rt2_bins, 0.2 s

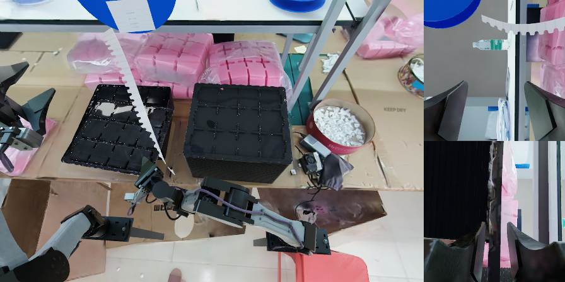R 243 224 156, 60 80 -2, 1 2 100, 28. L 269 343 560, 71 -71 0, 0 0 -100, 73. Camera -35 -76 874, 47 5 -88, 6 -100 -3

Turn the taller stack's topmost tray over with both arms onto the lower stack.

0 128 128 128 129 128 128 255 128 128 128 128 128 128 39
